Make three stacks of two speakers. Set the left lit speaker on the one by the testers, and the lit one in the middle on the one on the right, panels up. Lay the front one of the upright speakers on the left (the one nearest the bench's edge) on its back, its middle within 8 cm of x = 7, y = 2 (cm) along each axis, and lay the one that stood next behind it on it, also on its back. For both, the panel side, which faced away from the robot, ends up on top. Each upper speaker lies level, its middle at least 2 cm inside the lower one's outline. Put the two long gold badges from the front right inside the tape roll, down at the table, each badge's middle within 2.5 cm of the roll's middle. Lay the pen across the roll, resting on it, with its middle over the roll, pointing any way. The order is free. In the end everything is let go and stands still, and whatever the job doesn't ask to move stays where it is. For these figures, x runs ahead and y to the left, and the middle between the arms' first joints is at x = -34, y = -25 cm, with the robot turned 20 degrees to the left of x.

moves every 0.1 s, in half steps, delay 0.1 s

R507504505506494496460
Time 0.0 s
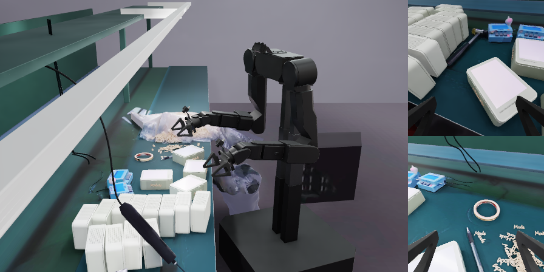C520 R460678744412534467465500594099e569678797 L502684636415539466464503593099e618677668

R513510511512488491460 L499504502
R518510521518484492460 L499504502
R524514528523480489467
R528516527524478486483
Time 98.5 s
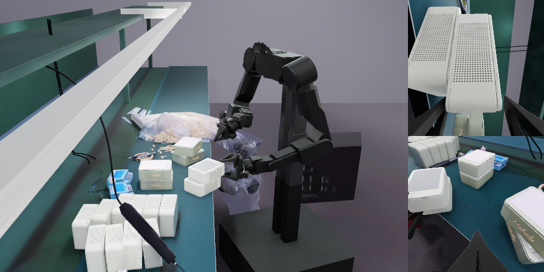C520 R512678713429542443438501578000e539668811 L516693665401500484500400501069e637674681

L503504499
L503504499
hold
L503502499
hold
L520502503
L538502507
L554506509
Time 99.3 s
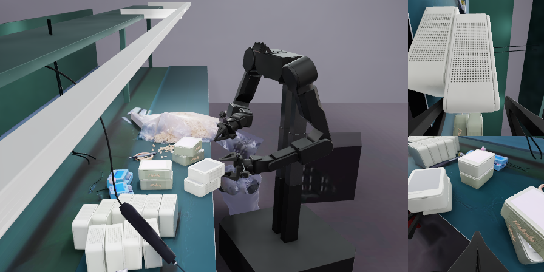C520 R512678713429542443438501578000e539668811 L516692665401499484501400501071e638673681

L559506509
L550502503
L539498497
L532500495
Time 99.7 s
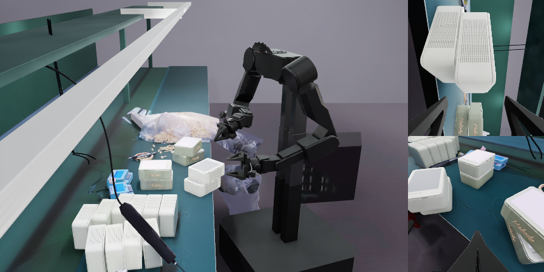C520 R512678713429542443438501578000e539668811 L525693668401500484500400500071e645670684

L530500494
L528502493
L528502493
L526502493
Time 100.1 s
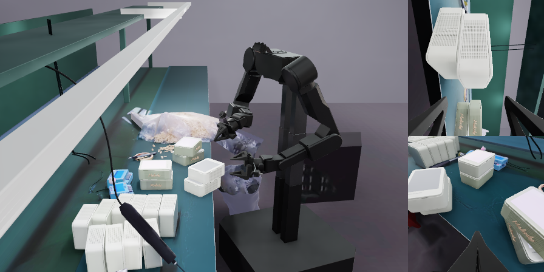C520 R512678713429542443438501578000e539668811 L529693669401500484500400499071e648668685

L525500494
L524502494
L517502494
L514502492
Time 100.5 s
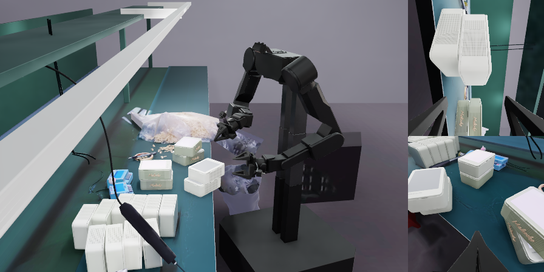C520 R512678713429542443438501578000e539668811 L531693669401500484500400499071e650667685

L510500491
L510500491
L510500491
L512500491
L509502493
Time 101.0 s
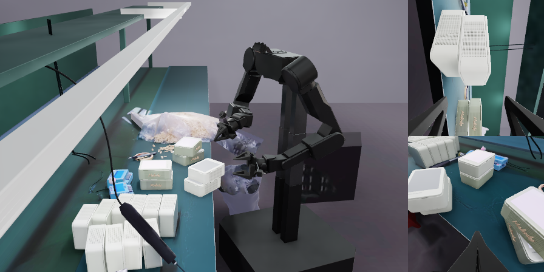C520 R512678713429542443438501578000e539668811 L532693669401500484500400500071e651667685

L505502498
hold
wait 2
R500500500500500500540
R500500500500500500540
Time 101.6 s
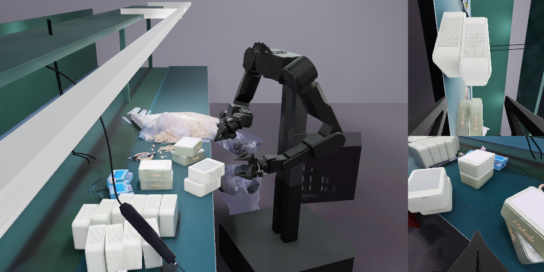C520 R512678713429542443438501578005e539668811 L533693668401501484499400500071e652666684

R500500500500500500540
R500500500500500500540
R500500500500500500527
R500500500500500500512
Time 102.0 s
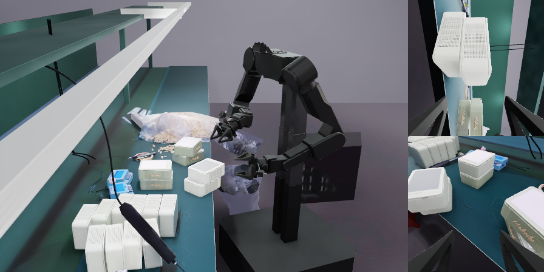C520 R512678713429542443438501578063e539668811 L533693668401501484499400500071e652666684

hold
hold
hold
hold
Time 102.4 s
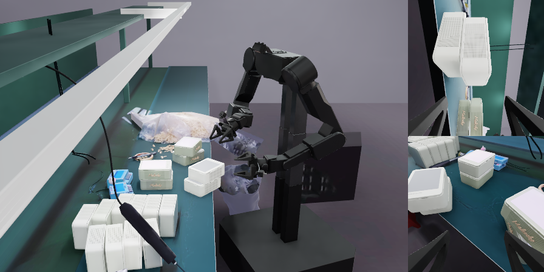C520 R512678713429542443438501578070e539668811 L533693668401501484499400500071e652666684

hold
hold
hold
hold
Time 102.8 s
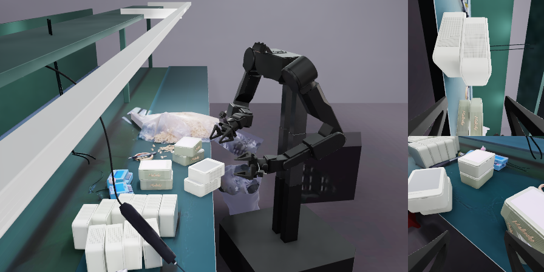C520 R512678713429542443438501578070e539668811 L533693668401501484499400500071e652666684

hold
hold
hold
hold
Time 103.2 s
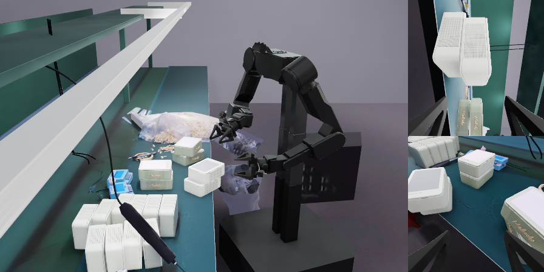C520 R512678713429542443438501578070e539668811 L533693668401501484499400500071e652666684

done
